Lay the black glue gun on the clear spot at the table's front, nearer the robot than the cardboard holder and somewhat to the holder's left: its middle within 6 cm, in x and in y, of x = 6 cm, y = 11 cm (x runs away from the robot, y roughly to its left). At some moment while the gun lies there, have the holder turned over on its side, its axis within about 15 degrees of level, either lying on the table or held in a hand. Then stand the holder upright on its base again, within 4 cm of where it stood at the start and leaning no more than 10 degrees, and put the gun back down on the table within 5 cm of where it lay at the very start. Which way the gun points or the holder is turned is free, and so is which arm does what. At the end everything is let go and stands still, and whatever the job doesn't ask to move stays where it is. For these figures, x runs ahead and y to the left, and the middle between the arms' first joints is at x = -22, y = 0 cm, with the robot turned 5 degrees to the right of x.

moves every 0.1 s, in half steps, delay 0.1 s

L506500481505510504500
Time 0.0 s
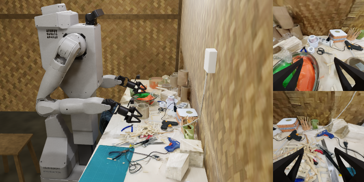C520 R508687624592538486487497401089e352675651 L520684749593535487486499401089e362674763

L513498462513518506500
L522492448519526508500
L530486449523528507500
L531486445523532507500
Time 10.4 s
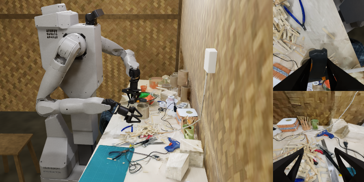C520 R508687624592538486487497401089e352675651 L493688702494600493427500569042e480631812

L461502538502502501490
L457498539500504500490
L444494548500508500490
L464498542
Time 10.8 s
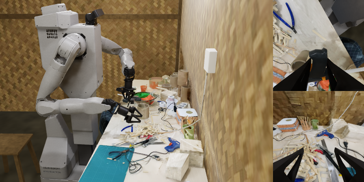C520 R508687624592538486487497401089e352675651 L482689709493600494430500572042e475630820

L466510538501504498490
L457518537501506498490
L445522544500506500490
L462518537
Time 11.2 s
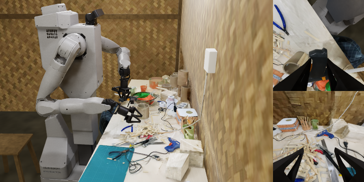C520 R508687624592538486487497401089e352675651 L474691716494600494433500574042e469629826

L482534524
L491552516501502498490
L484566518
L483546516e469524507
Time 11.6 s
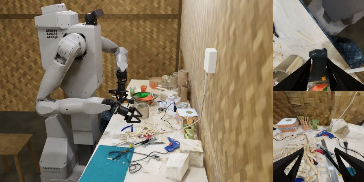C520 R508687624592538486487497401089e352675651 L469699720494600494434500575042e463630830

L493542508e470528501
L501550502
L500554506
L500542500
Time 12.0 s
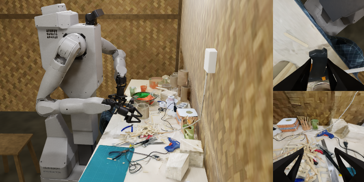C520 R508687624592538486487497401089e352675651 L467710722493600495434499575042e458634830

L501528498
L502524499
L502520501e486514498
L502516501e486514498
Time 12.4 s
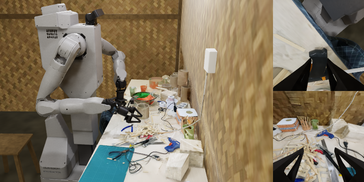C520 R508687624592538486487497401089e352675651 L467716722492600495434498575042e457637829

L500514500
L496516501
L500514500
L502512499
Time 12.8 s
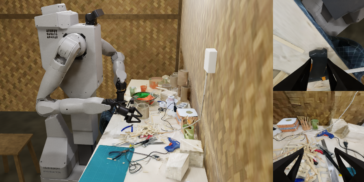C520 R508687624592538486487497401089e352675651 L467720722493600495434499575042e455639829

L502506501
hold
hold
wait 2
L502502501500502500520
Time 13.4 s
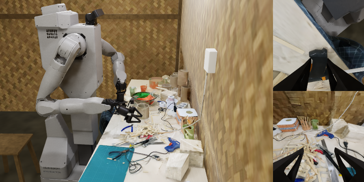C520 R508687624592538486487497401089e352675651 L467720722493600495434499575042e455639828

L502502501500502500520
L502500501501500498519
hold
hold
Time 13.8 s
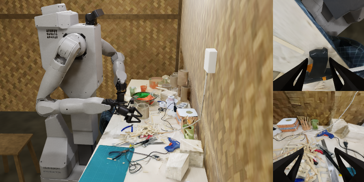C520 R508687624592538486487497401089e352675651 L468721722493600495435499576061e455639828

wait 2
L500478500
L500456500
L502422501
L511398503
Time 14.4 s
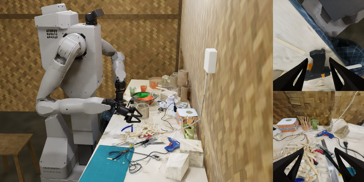C520 R508687624592538486487497401089e352675651 L466715721492600495436499576061e456638829

L522388503498498499500
L529388500498496499500
L559410497498490499479e522474504
L586432492496486501479e525482495
